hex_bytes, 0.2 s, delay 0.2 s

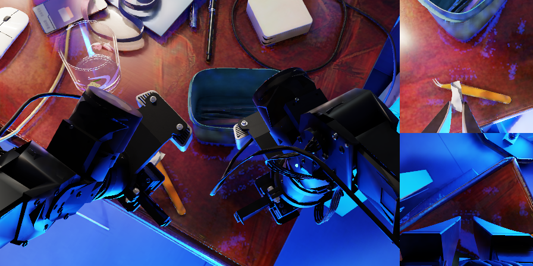R 138 641 157, 1 100 1, -89 1 -47, 15. L -47 647 200, 36 87 33, 67 0 -74, 12. Camera 689, 4 93 36, 100 -4 0

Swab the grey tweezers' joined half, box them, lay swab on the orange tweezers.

800800800800800800D627D7803855800800800EA7
